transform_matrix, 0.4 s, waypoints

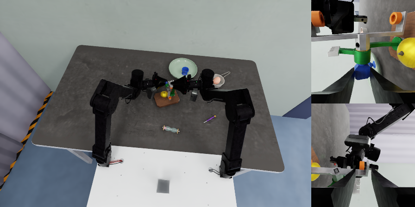R 394 -14 168, -10 100 -1, -2 1 100, 29. L 451 32 116, 41 -89 -22, -8 21 -98, 27. Camera -181 40 911, 52 3 -86, 9 -100 1
right matrix: -0.995 -0.024 -0.096 0.394 -0.096 0.008 0.995 -0.014 -0.023 1.000 -0.010 0.168; gripper: 0.029
left matrix: -0.910 -0.078 0.407 0.451 -0.414 0.205 -0.887 0.032 -0.015 -0.976 -0.219 0.116; gripper: 0.027

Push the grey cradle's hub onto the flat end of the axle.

right matrix: -0.991 -0.009 -0.134 0.387 -0.134 0.001 0.991 -0.023 -0.009 1.000 -0.002 0.168
left matrix: -0.912 -0.077 0.404 0.451 -0.411 0.204 -0.888 0.032 -0.014 -0.976 -0.218 0.116; gripper: 0.006
